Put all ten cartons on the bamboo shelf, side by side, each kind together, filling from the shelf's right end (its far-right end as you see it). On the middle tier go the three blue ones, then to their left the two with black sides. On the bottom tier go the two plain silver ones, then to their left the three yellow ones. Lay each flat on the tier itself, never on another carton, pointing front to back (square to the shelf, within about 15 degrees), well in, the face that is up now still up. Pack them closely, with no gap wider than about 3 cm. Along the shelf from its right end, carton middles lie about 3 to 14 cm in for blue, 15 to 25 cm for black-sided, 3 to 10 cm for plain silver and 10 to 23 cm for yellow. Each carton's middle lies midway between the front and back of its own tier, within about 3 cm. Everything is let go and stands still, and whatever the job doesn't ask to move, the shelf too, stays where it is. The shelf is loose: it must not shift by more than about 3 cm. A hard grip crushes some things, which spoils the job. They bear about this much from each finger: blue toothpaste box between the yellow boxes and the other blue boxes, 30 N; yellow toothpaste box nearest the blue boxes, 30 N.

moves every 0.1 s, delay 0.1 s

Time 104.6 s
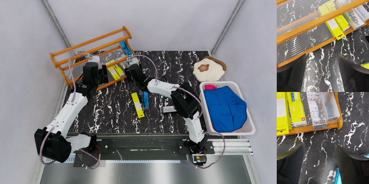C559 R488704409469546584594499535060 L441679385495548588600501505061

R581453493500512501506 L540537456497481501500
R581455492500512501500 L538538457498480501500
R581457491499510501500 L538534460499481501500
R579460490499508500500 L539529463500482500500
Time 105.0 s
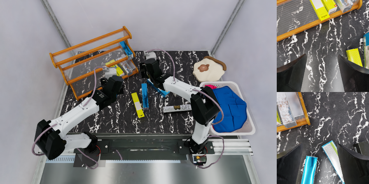C559 R513692407481546587598499521067 L461690372490552585599501511061

R577461489499508500500 L537524464501482500500
R577462489499508500500 L538518466502483500500
R567460492501506500500 L539515467503485500500
R558458495502505500500 L538516466503487501500
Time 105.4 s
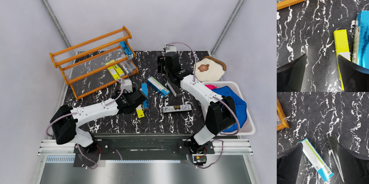C559 R539679406492547588600502508067 L478702360482557581598503520061

R541463497503503500500 L534517471503489502500
R528465500505502500500 L530517476503491502500
R514475500505500500500 L516516485503494502500
R506484500504500499500 L505514493504496503500
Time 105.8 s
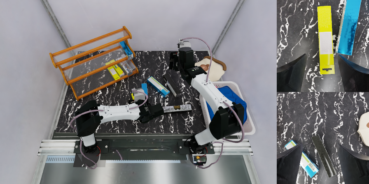C559 R553673405498547588600502501067 L494712351478559578597502525061

R502486500504499499500 L499505497503498501500
R501486501505499499500 L499499498502499499500
R500485501505499500500 L498496499
R500485501505499500500 L496496498
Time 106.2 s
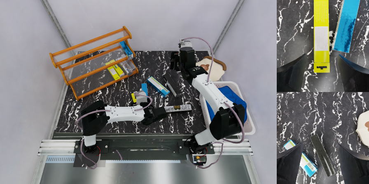C559 R554673405499548588600502501067 L496715350478559578596499528061

R500485501505499500500 L495496497
R500485501505499500500 L494496497501500503500
R500485501505499500500 L493496497501500504500
R500486501505499500500 L493496496501500504500
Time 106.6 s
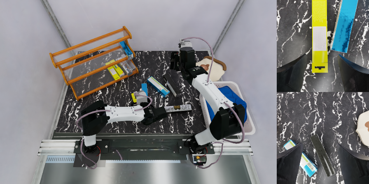C559 R554673404499548588600502501067 L497715350478559578596498528061

R500487502504499500500 L493496496501500504500
R499491502503499500500 L493496496501500504500
R499494503 L493496497501500504500
R499495503 L493496497500500504500
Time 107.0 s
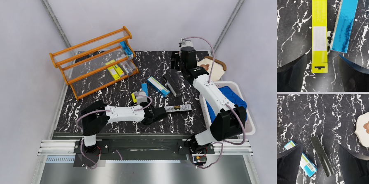C559 R554671404498546589600501501067 L497715350478559578596497529061

R499495503 L493496497500500504500
R499495503 L493496496500500504500
R499495503 L493496497501500504500
R499495503 L493496497501500504500
R499495503 L493496497501500504500
R499495503 L493496497501501504500
R499496502 L493496496500501505500
R500496502 L493496497500500505500
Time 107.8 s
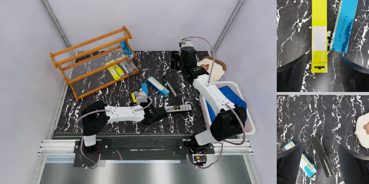C559 R554670404498545589600501502067 L497715350479559578596497529061

R500497502 L492496497500500505500
R500497502 L493496498501500504500
R500497502 L494496498501501504500
R500497502 L495496498501501503500
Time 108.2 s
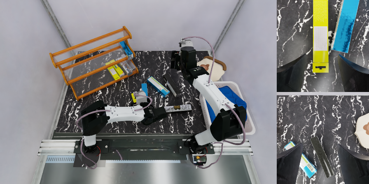C559 R554670404498545589600501502067 L497715350478559578596498529061

R500497502 L495496498501501503500
R500497502 L495496498501501503500
R500498501 L495496498501501504500
L494496498501500503500
L494496499501500503500
L494496499501500503500
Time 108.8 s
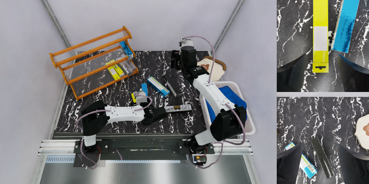C559 R554669405498544590600501502067 L497715350478559578596498529061

L494496499501500503500
L494496498501500503500
L490500498501501505500
L486504499502501505500
L491505499501501503500
L500502501501500500500
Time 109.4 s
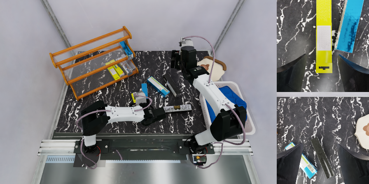C559 R554669405498544590600501502067 L494717349476559577596502529061

L506495503502500497500
L506494503
L506494502
L505495502
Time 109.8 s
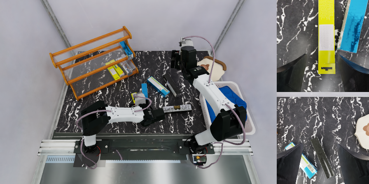C559 R554669405498544590600501502067 L494718349476559577596502529061

L505494502
L504494502
L504494502
L504495502
L504495502
L504494502
L504495501
L504495501
L504495501
L502493502502501501500
L501491503502501502500
L502493503502501501500
L504495502501500499500
L503496501
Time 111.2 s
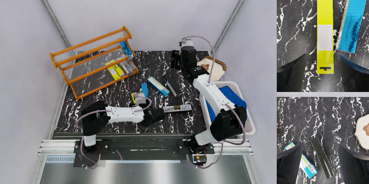C559 R554669405498544590600501502067 L494718349476559577596501529061

L503496502
L503496501
L503496502
L503496501
L502496502
L503496501
L503496501
L503496501
L503496501
L503496501
L503496501
L503496501
L502495503502501501500
L501493504502501502500
L500496502501501501500
L500499501501500500500
